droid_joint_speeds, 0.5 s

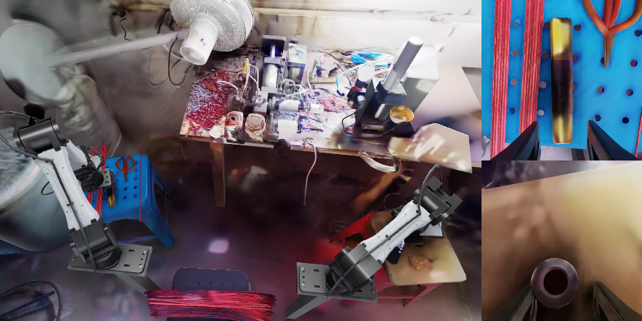R joints -50 174 91 28 30 35, 258 -741 -267, -7 -70 -71, -100 8 2, 47. L joints 35 141 54 15 4 12, 314 515 -180, 30 12 -95, 38 -93 0, 38. Camera -192 -46 838, 55 3 -83, 10 -99 3

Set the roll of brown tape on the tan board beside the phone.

[0.06, -0.58, -0.45, -0.15, 0.03, 0.05, 0.51, 0.00, 0.00, 0.00, 0.00, 0.00, 0.00, 0.61]
